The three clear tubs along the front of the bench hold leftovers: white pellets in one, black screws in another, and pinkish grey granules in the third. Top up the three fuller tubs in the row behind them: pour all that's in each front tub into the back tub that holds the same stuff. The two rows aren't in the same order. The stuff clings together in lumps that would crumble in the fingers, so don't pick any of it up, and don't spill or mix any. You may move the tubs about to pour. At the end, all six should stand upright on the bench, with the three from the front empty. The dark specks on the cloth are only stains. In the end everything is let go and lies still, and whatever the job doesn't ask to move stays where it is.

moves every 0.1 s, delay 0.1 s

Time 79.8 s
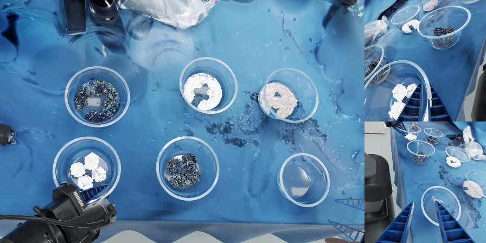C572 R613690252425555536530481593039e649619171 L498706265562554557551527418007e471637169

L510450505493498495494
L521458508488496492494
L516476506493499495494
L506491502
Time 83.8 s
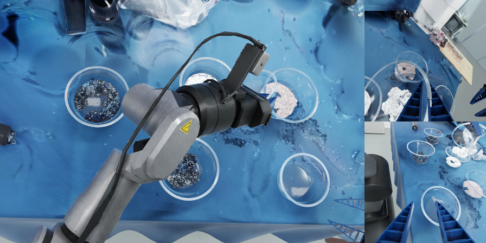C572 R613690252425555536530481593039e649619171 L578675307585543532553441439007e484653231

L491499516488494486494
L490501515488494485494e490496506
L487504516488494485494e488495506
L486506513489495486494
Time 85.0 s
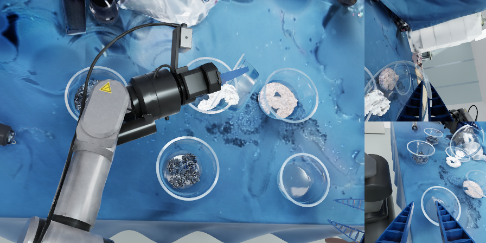C572 R613690252425555536530481593039e649619171 L564676321592505539513402483007e484652235

L494500505496497494494
L495500503497498495494
L495500502497499495494e495497504
L495501503498498495494e494497505
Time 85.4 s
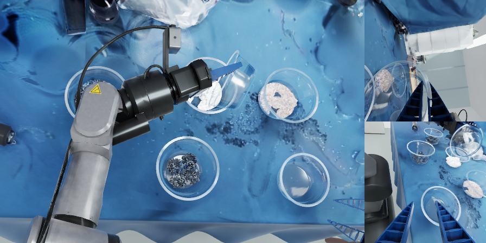C572 R613690252425555536530481593039e649619171 L561675323591498542504401489007e486652236

L497503502498499497494
L497503501497499497494
L496500502497499496494
L497501502498499496494
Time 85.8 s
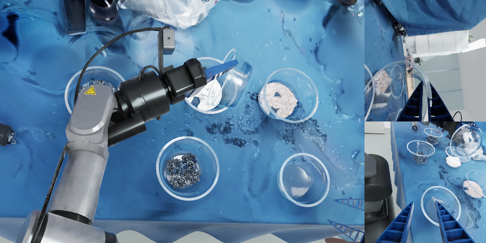C572 R613690252425555536530481593039e649619171 L559676324590495544498400492007e485651238

hold
Le496499501
Le495499501
L501502499
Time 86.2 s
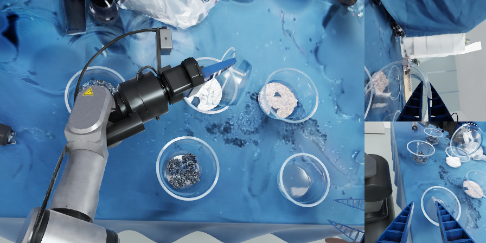C572 R613690252425555536530481593039e649619171 L558676325589493545495400493007e485650239

hold
hold
hold
hold
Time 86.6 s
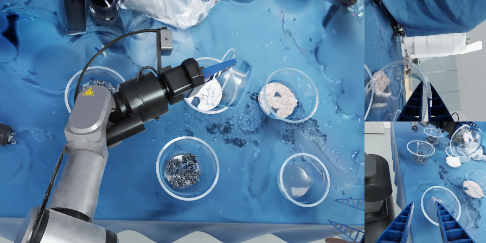C572 R613690252425555536530481593039e649619171 L559676325589493545496400493007e484650239

hold
L498497498502501505494
L496495496504503509494
L489492487507504512494
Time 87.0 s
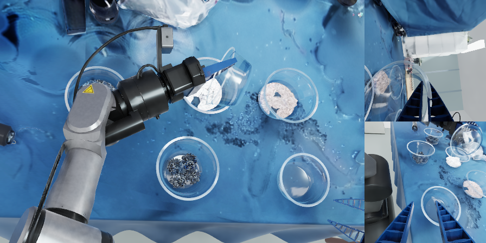C572 R613690252425555536530481593039e649619171 L558675325590496543500400491007e481650238

L485490482509505515494
L482493478508505514494
L482495478507504512494
L481501477507504512494
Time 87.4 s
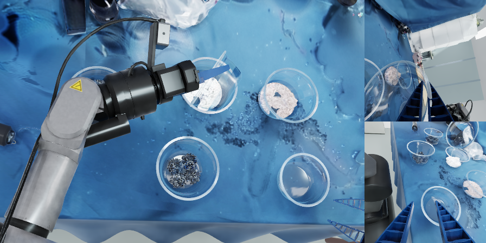C572 R613690252425555536530481593039e649619171 L552671318592509538518404478007e469647233

L481503477507504512494
L480505478507504512494
L480505478507504511494
L480505478508504511494
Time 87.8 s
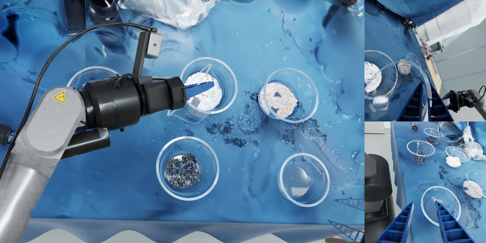C572 R613690252425555536530481593039e649619171 L544672309592521534533412466007e458643227

L480504478508504511494
L480504479508503511494
L479504479508503512494
L479504478508503512494
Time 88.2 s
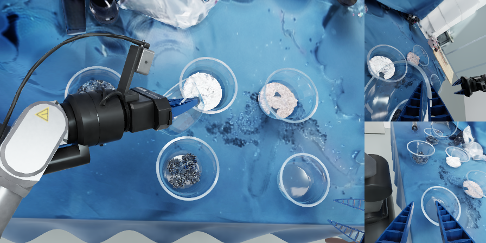C572 R613690252425555536530481593039e649619171 L536673301589532532544423454007e449638220

L479503479509503511494
L480503479509503511494
L480504479508502511494
L479504478508502511494
